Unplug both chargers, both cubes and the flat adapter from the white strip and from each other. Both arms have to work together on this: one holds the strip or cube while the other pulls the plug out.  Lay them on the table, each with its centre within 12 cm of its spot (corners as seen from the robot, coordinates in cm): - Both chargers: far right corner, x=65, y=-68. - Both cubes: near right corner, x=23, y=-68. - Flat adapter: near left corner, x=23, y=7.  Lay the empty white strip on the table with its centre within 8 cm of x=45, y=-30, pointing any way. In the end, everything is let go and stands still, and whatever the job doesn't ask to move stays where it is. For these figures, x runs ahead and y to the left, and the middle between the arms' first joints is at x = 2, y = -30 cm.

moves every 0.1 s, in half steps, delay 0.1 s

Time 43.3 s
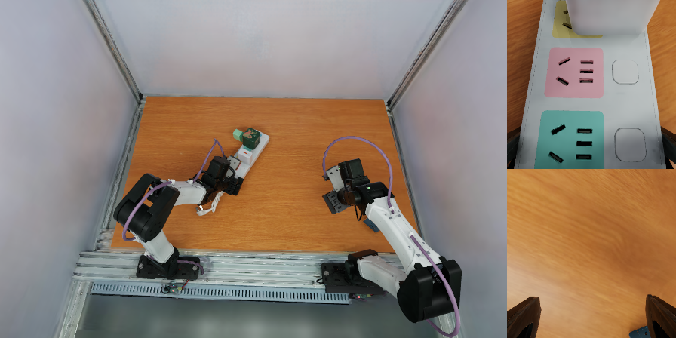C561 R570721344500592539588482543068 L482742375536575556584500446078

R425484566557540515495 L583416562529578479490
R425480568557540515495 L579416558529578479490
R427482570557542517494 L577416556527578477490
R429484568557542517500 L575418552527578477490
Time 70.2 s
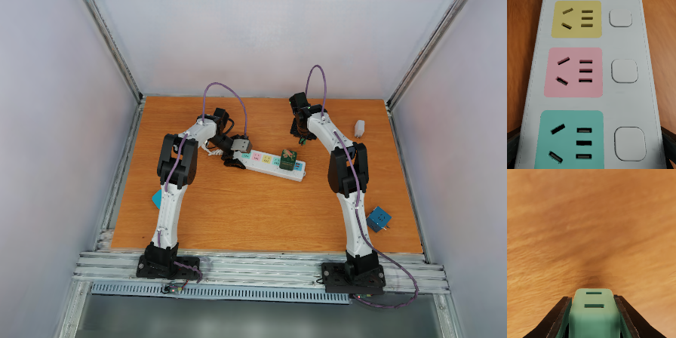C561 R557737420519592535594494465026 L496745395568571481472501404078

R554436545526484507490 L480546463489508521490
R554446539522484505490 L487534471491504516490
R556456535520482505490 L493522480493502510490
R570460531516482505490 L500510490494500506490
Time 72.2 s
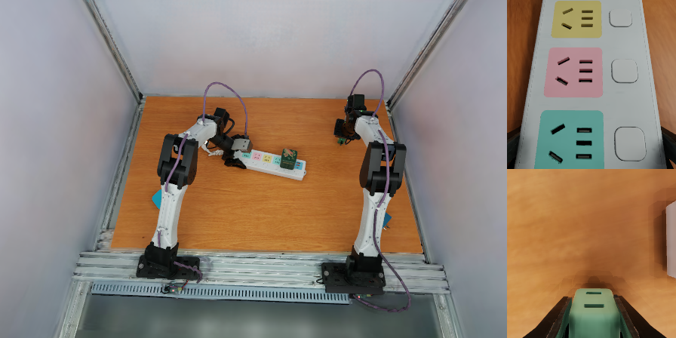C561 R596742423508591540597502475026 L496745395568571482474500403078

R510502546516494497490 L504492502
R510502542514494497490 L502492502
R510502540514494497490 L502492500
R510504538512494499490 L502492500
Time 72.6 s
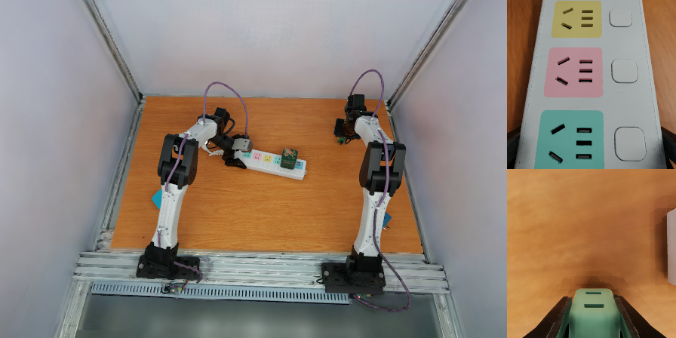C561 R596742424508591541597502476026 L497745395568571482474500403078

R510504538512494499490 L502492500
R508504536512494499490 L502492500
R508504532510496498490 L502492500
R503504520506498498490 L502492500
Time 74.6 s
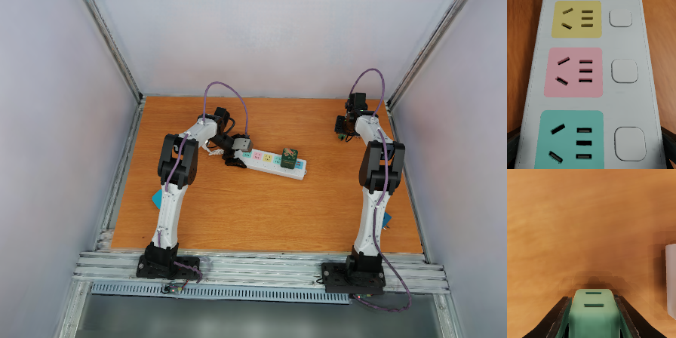C561 R597742429508588546597503478026 L497745396568571482474500403078

R492490500 L500500498498500500515
R494492500500498502522 L500476498498498500513
R494492500500498502522 L494462498498498506500
R496472490502498500516 L492442492495494512500
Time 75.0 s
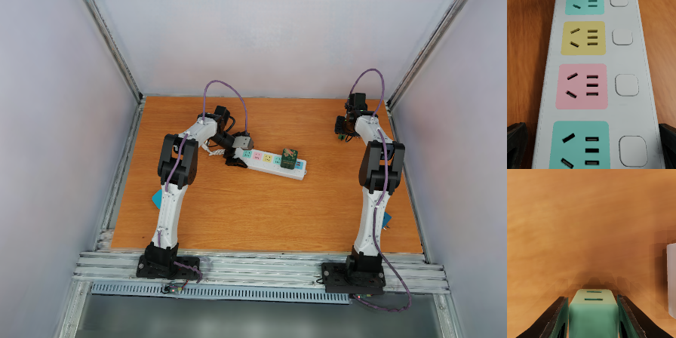C561 R597743429508589545597503478039 L498742396571568482474502404091

R495440484 L494426492491488516500
R493408470508498500500 L497442488485480521500
R488378461510498500500 L499468484477472527500
R488366461512498499500 L495502482473470529500
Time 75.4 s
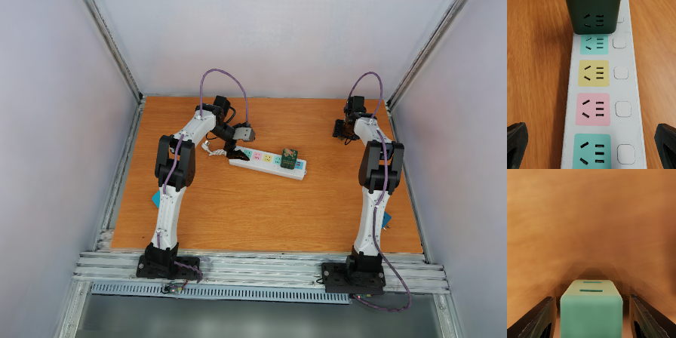C561 R597745425507590542598502478047 L500728397572567485477503403091

R470364461522500497506 L493522486472468533492
R452378454526500495506 L490528494474464535492
R440402451526500495505 L488528499478466535494
R430406465534502492507 L488524501480464537489
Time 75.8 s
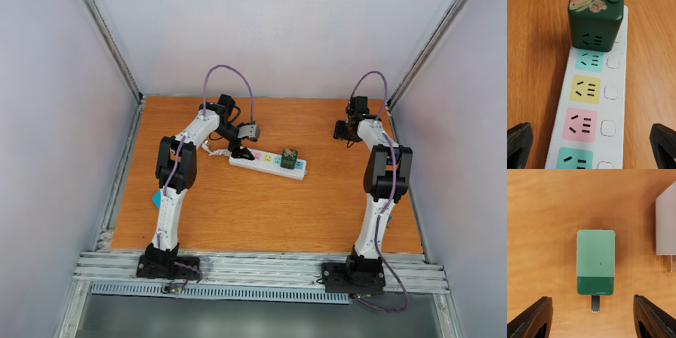C561 R593736417507590544598502479052 L504726394571569483487490401084

R433408473542506492507 L490526502482464537489
R443410477542510492505 L488526507484464537493
R441406479546510492507 L490528508484464537486
R441402483548510494507 L491530510484462537486
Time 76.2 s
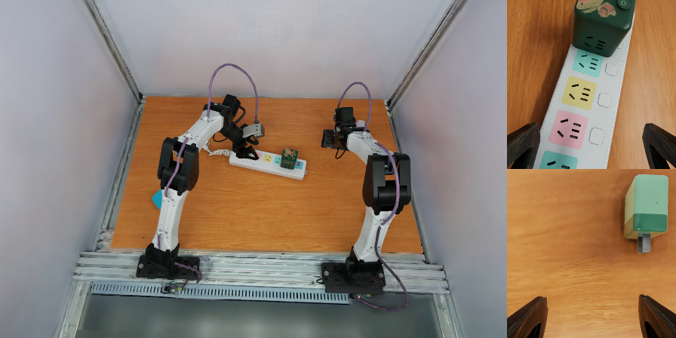C561 R581734408509586550598501482060 L506726393567572484499479402071

R445408481546512494500 L489532511486464535491
R443408477546512494507 L488538507484462537486
R443408477548512494506 L488542507482462537486
R449414474544512496500 L489540511484464537491
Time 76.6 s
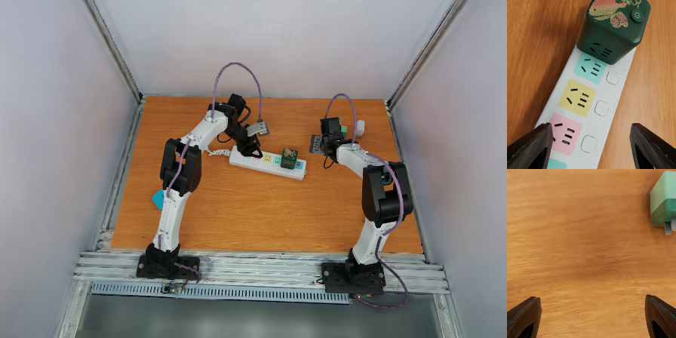C561 R570730402512579561598499483069 L509725392564576486513471405051

R445412473546514496507 L489542511484464537486
R445412473546514498507 L486554509482462537486
R448416470544514498505 L484566505480462539491
R448416467546514498507 L484574503476462539485
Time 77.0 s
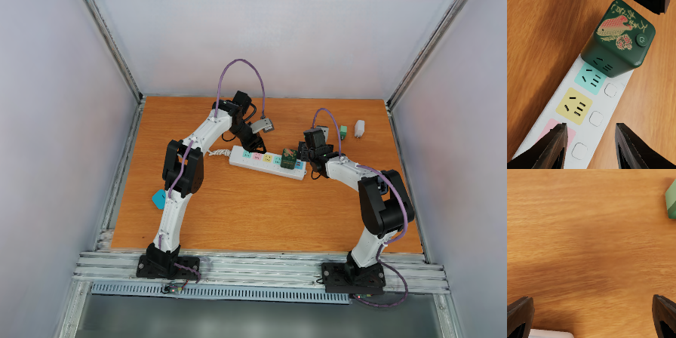C561 R558727396514570570599496483077 L512722393561578488525467409034

R448416465546516500507 L486574507476462541485
R444424465542512502505 L484578507478462541491
R434428461540510502507 L482582505476462541488
R434434457540510502507 L482582501474460543488
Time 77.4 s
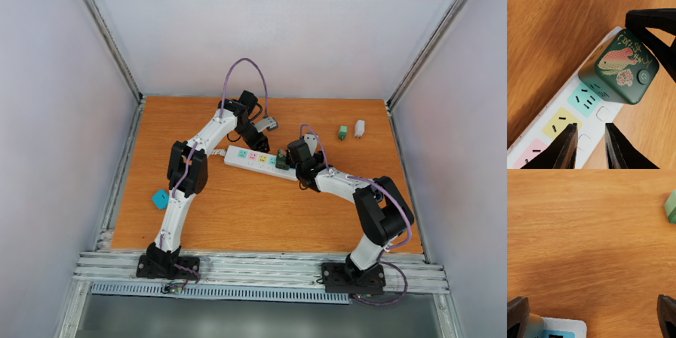C561 R549723390519559578598494481085 L515723392558581489538461416018

R448436461540512502500 L482578505478464541493
R471468479534514504500 L480586505480466539493
R492496500530516505500 L474594503482468539493
R504506508522516505500 L470592505486474535500
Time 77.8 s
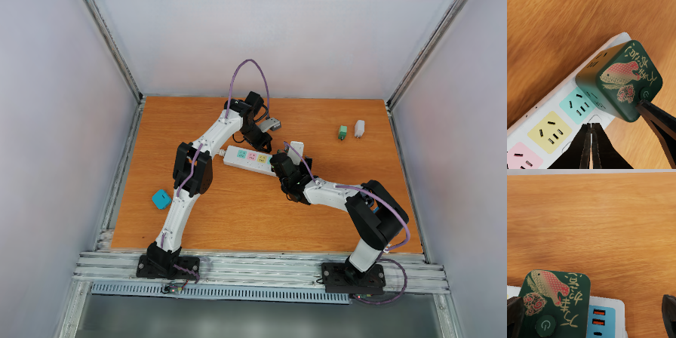C561 R537721385517549585598495483090 L517725392554584488550457425001

R509516512518514503500 L469588512492480532500
R512518509512510501500 L469584514495486528500
R512526509506508500500 L471582513497488528500
R514534503502506498500 L471580513499490526500
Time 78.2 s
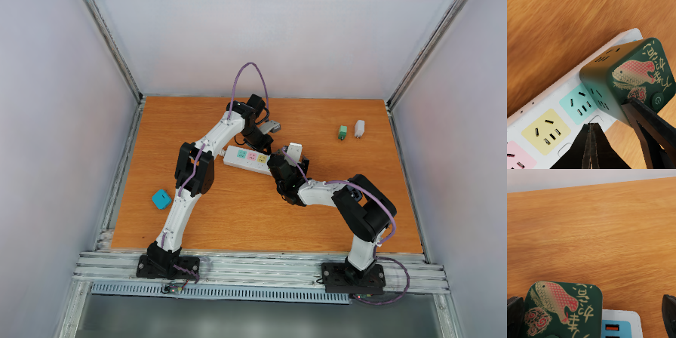C561 R536724388520541589597501478090 L517728391551585486556455430000

R516534495496502494500 L471578513499490526500
R516538493492502490500 L471578515499492526500
R519542489487500487500 L473582515499492526500
R520546491487500487500 L473584515501492526500
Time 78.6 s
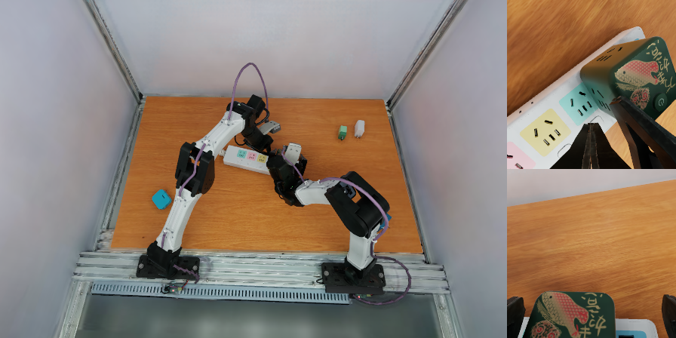C561 R534725390519537591597507476090 L517729391551585486556455431000

R520552491485500485500 L471580515501492526500
R520550491485500487500 L471576517501492524500
R516522497492502492500 L471580515501492524500
R516500499 L473578515501492524500
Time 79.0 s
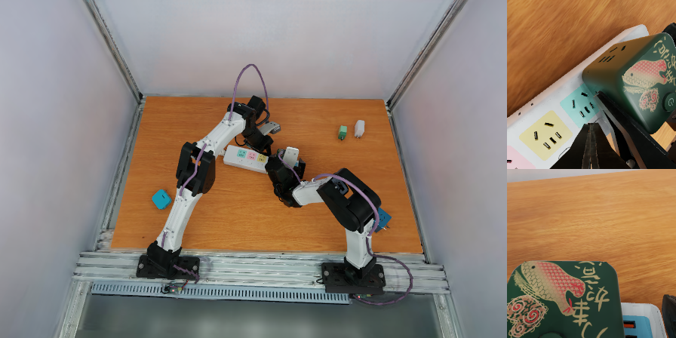C561 R535733390520541589597501478090 L517730392551585486556455431000

R516494499 L471578515501492524500
R516490499 L471578513501492524500
R516490499 L471578513499492526500
R516488499 L471578511499492526500
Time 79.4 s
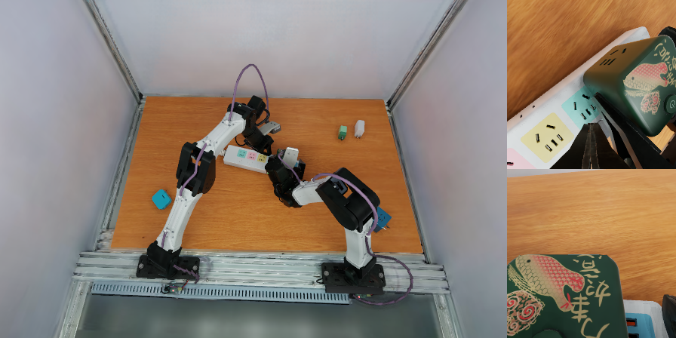C561 R535734390520542588598500478090 L517730392551585486556455430000

R516490499 L469578512499492526500
R516490499 L471566511501492524500
R514488499 L474544509503494518500
R512488497 L480524507505496514500
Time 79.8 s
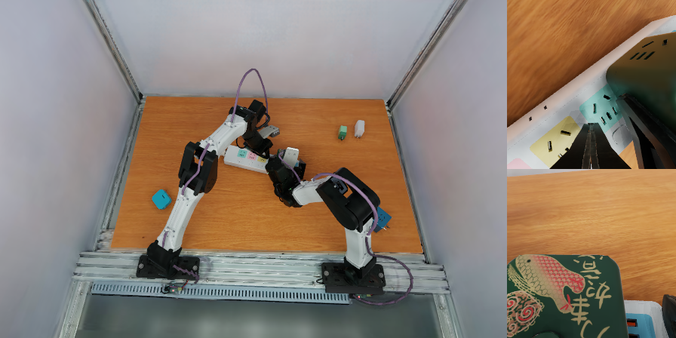C561 R535734390520543588597500478090 L515738392546588486560457432000

R508488498 L486512507504498510500
R506486498 L492504506502498506500
R504488500 L492504504
R504488500 L492504504
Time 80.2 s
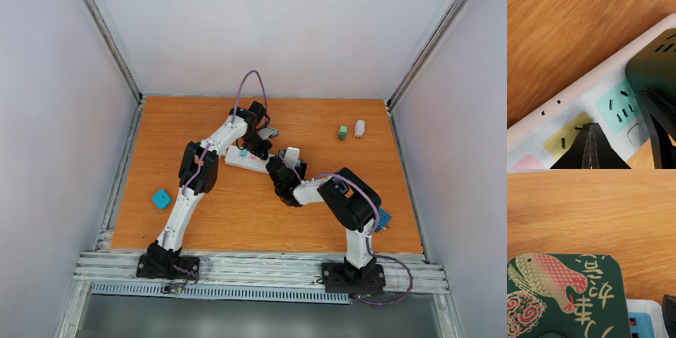C561 R536734390521544587597499477090 L515740393544589486562459433000

R504490500 L492504504
R502490502 L492502504
R502490502 L492502504
R500492502 L492504504
